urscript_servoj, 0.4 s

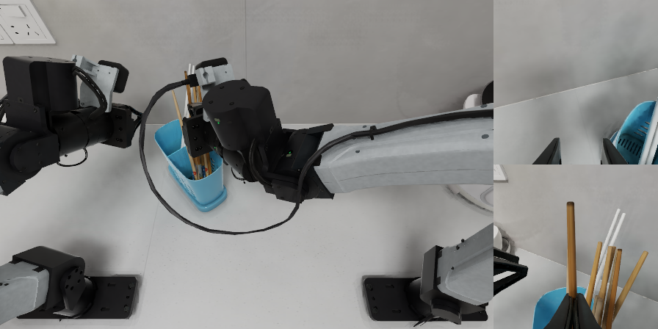R joints 66 94 56 21 28 18, 267 98 231, 77 58 -25, 55 -81 -17, 4. L joints -15 52 35 -19 0 0, 296 230 186, 79 -21 -58, -26 -97 0, 28. Camera -81 1 572, 56 1 -83, 1 -100 -1
servoj([1.1520, 1.6411, 0.9808, 0.3670, 0.4911, 0.3209]) # right
rq_move(245) # right
servoj([-0.2662, 0.9080, 0.6090, -0.3250, -0.0004, -0.0020]) # left
rq_move(183) # left

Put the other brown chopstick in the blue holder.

servoj([1.1510, 1.6581, 0.9414, 0.4296, 0.4932, 0.3159]) # right
rq_move(255) # right
rq_move(182) # left
